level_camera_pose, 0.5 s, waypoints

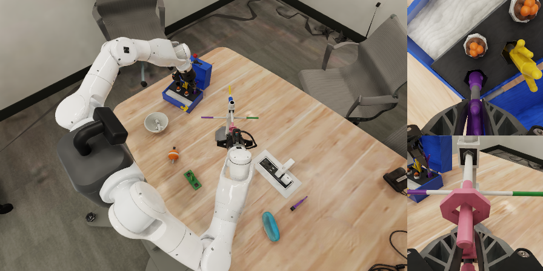R 124 931 559, -1 52 85, 100 0 1, 12. L -55 1035 942, 25 97 8, -28 -1 96, 13. Camera 1146, 0 86 51, 100 0 0
R531733390499552585600500501012 L486759485525597508472499596013

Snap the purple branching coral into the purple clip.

R531733390499552585600500501005 L486755486525597508471499596007
